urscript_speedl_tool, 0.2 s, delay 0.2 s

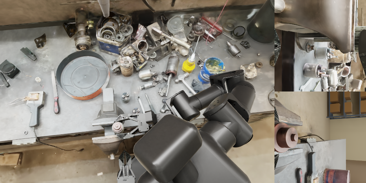R -96 817 143, -95 28 -11, -11 0 99, 52. L -58 949 40, -10 26 96, 99 -1 11, 2. Camera 1001, 1 93 37, 100 -1 0

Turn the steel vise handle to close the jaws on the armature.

speedl(in_tool([0.000, 0.000, 0.000, 0.00, 0.00, 0.00]), a=5) # right
rq_move(227) # right
speedl(in_tool([-0.058, -0.108, 0.015, -0.03, 0.02, -0.03]), a=5) # left
rq_move(248) # left
